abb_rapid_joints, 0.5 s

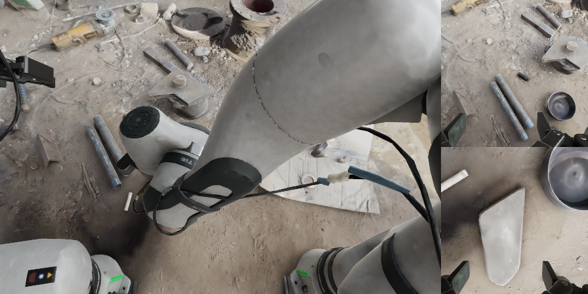R joints 30 12 30 -141 -13 150 17, 234 112 84, 1 -1 -100, 80 -60 1, 89. L joints 7 -64 3 -163 -2 128 10, 350 355 399, 49 0 -87, -1 -100 -1, 89. Camera -1 3 759, 49 -5 -87, -3 -100 4
T_ROB_R: MoveAbsJ [30.0,11.8,29.6,-141.0,-12.6,150.2,16.5], vmax, fine, tool0;
T_ROB_R: g_MoveTo 89.2;
T_ROB_L: MoveAbsJ [7.3,-64.0,3.1,-163.4,-1.6,127.9,10.0], vmax, fine, tool0;
T_ROB_L: g_MoveTo 89.2;

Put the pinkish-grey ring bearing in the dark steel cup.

T_ROB_R: MoveAbsJ [24.3,2.1,29.9,-153.0,-2.2,154.1,11.0], vmax, fine, tool0;
